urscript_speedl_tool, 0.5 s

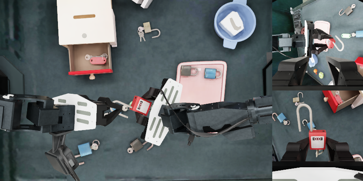R 13 728 -56, -47 88 5, 37 14 92, 37. L -54 598 -50, 72 70 -3, -70 72 4, 38. Camera 869, 0 100 -2, 100 0 0

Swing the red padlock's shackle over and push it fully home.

speedl(in_tool([0.021, 0.042, -0.061, 0.07, 0.38, -0.48]), a=5) # right
rq_move(255) # right
speedl(in_tool([0.002, -0.001, -0.001, 0.00, 0.00, 0.00]), a=5) # left
rq_move(81) # left
